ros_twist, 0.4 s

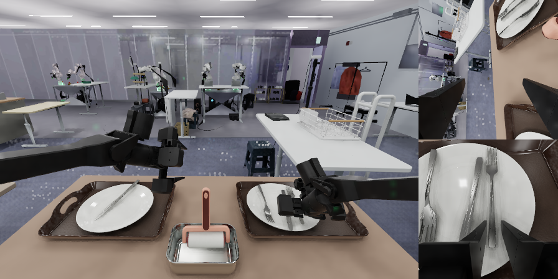R 518 -317 43, 59 -8 -80, -12 -99 1, 20. L 535 83 218, 64 -60 -48, -58 4 -81, 86. Camera 9 -8 501, 93 1 -36, 2 -100 1

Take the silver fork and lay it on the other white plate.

right_twist: {linear: {x: -0.005, y: -0.001, z: 0.051}, angular: {x: 0.00, y: 0.00, z: 0.00}}
right_gripper: {position: 0.025}
left_twist: {linear: {x: 0.000, y: 0.000, z: 0.000}, angular: {x: 0.00, y: 0.00, z: 0.00}}
left_gripper: {position: 0.086}
